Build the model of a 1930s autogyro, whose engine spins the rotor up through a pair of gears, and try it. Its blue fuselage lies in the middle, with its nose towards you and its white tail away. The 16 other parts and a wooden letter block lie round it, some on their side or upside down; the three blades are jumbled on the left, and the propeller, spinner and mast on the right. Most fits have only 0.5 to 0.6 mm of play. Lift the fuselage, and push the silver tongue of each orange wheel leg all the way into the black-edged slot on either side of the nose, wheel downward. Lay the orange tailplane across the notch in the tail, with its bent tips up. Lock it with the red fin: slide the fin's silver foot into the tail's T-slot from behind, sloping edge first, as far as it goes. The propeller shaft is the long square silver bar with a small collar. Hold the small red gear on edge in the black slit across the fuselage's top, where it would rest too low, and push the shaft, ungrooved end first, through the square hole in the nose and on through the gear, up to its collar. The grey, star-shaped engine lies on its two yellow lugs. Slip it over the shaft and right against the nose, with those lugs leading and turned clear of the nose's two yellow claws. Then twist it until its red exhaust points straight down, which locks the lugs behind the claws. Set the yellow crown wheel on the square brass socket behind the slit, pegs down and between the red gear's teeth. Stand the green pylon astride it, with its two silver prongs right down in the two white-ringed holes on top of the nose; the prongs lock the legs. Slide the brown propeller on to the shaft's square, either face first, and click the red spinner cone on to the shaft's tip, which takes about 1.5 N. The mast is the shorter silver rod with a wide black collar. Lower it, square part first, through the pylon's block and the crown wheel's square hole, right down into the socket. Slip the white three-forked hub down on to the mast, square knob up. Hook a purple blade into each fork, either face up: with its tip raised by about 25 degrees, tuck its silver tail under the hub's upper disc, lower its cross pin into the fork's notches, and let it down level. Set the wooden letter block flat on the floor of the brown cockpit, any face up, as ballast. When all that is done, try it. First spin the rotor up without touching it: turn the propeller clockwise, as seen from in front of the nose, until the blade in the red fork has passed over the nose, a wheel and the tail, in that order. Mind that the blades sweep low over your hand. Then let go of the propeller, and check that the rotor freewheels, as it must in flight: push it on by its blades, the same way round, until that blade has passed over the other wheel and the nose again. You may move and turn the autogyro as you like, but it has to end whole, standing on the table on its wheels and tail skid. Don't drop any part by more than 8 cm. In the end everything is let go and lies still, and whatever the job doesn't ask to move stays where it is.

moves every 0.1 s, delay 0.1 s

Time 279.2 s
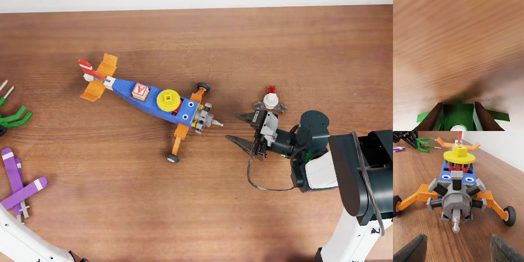C569 R521704330410518539538491592053 L372728339526586544412502547026

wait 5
L500493500
L500487500
L500478501501501501490
L501470502502501502490
R494501502 L506459504504505507490
R488502505 L511447506507509512490
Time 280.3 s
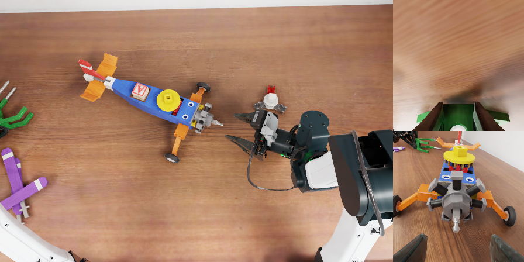C569 R520704330409518538537491592053 L374727338528586541412506547026

R484503507 L513439507509512515490
R484504513 L516437506511514517490
R483507516498503500500 L519441504511516517490
R486508515497503500500 L517452502509514514490
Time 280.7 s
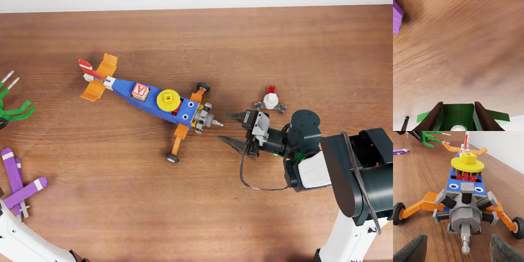C569 R514704331408517536534490593053 L381713340523587544418493557026

R489508514498503500500 L518452503509515516490
R491508514498504500500 L520451502509516517490
R493508512498504500500 L517456502509514515490
R492507512499504500500 L518453503510515516490
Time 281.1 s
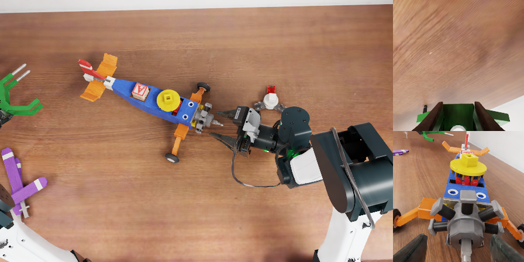C569 R511704332408517535534491593053 L387705340520587545427482567026

R491507513499503500500 L520453501510516517490
R493508512499503500500 L516459501509513515490
R497508510498503500500 L518456503511515517490
R500507508498503500500 L520455502511516518490
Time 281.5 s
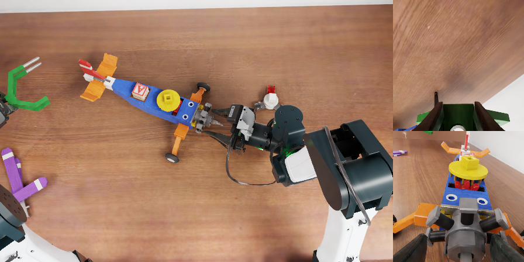C569 R508704333408517536534490593053 L393696341516586548440470574026

R500506508499503500500 L516463501509513515490
R500506508499503500500 L518459502510514516490
R500506508 L520458500511516517490
R500506505 L527455501512519520490
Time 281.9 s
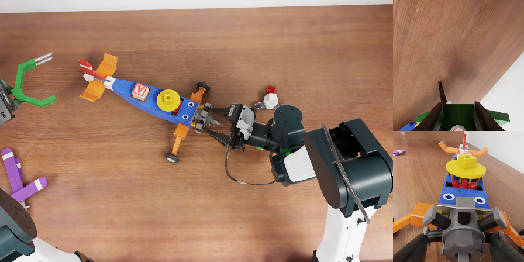C569 R508705334408517537536491593053 L400689342513585551454460579026

R500503503 L529451502513520521490
R500501502500501500460 L528454501513520522490
R500500501500500500460 L527458500512520521490
R500500501500500500468 L527461500512519521490
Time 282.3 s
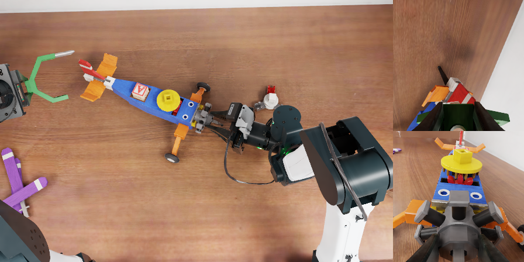C569 R508706335409517538537492592030 L411677344509582557482445582026

R500500500500500500472 L528462500512519522490
R500500500500500500472 L528463499512520522490
R500500500500500500472 L527464499512520522490
L526466499513519522490
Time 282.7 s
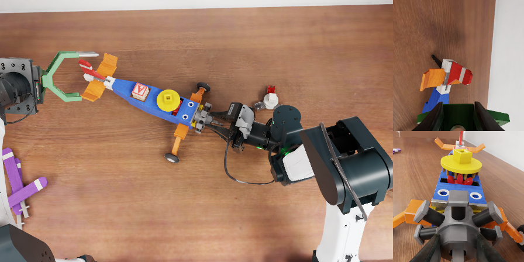C569 R508706335409517538537492592030 L422670345508578562509437577026

L527468499513519521490
L527470498512519521490
L527470498512519521490
L527473498513519522490
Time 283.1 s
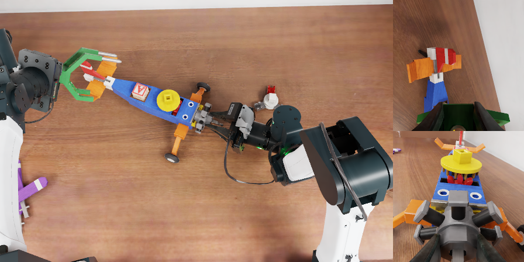C569 R508706335409517538537492592030 L432665347508573568535434567026

L527474498513519522490
L527476497513519522490
L526477498513519521490
L526479497513519521490
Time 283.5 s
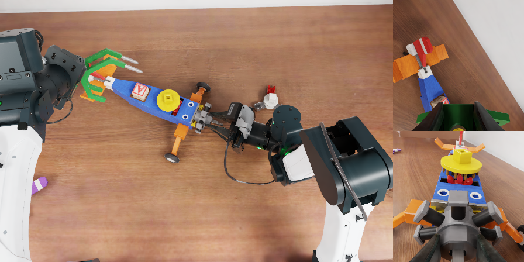C569 R508706335409517538537492592030 L442662348509568572556436553026

L526480497513518521490
L527481497513518521490
L526482498513518521490
L526484498513519521490
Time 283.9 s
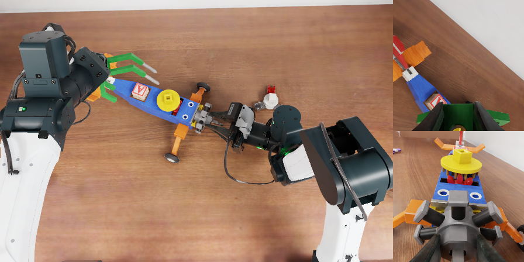C569 R508706335409517538537492592030 L453661349513564576575444534026

L526485497514519521490
L526487497514519521490
L526488497514518521490
L526489497514518521490
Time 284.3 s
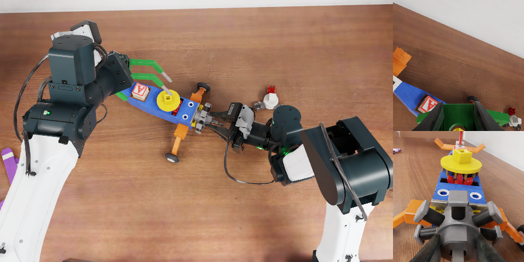C569 R508706335409517538537492592030 L464662350518560578589456513026

L526491498514518521490
L525494498513519521490
L525498499513519521490
L526504500512518520490
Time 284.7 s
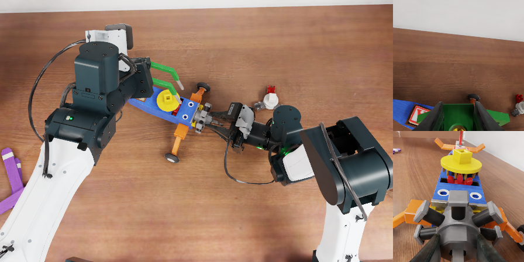C569 R508706335409517538537492592030 L475662350525554581596475487026

L526509500510517520490
L516506500508512515490
L510505500508510512490
L507504501508508510490
